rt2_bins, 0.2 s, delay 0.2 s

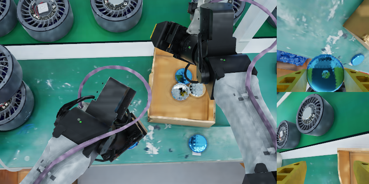R 390 -84 151, 62 41 -67, -8 -81 -58, 60. L 163 18 99, 5 -33 -94, 54 -78 30, 45. Camera 52 0 816, 30 -1 -96, -3 -100 0

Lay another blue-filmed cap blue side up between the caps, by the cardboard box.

0 119 118 126 99 147 145 94 125 138 123 154 109 105 169
